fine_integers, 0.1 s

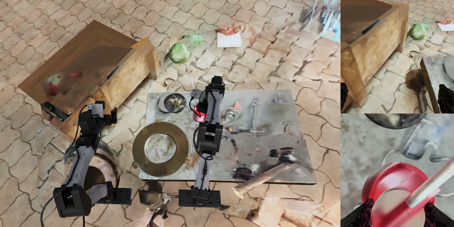R 468 -248 115, 20 35 -92, 85 -52 -2, 49. L 392 240 244, 92 -8 -39, -8 -100 0, 94. Camera -125 -195 1158, 47 10 -88, 4 -99 -9
46837,-24750,11495,-25165,-14074,-5123,4902,39153,23955,24432,25828,-1109,17032,9400

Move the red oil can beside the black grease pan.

47346,-24193,11038,-24652,-14395,-5803,525,39156,23955,24438,25825,-1109,17036,9400
